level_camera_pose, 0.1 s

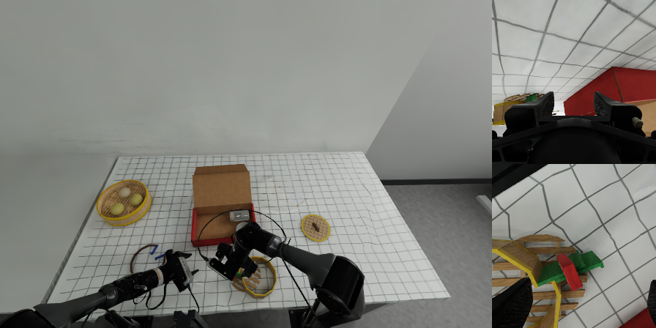R -33 803 257, -24 97 -8, -86 -17 48, 83. L -188 849 280, 59 64 49, -51 -17 84, 57. Camera 910, 1 73 68, 100 -2 0
R492701314476597492414483548083 L453712320559564549449483584057

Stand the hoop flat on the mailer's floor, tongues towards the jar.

R492704314496600496401496516084 L442709324538570561444465575057
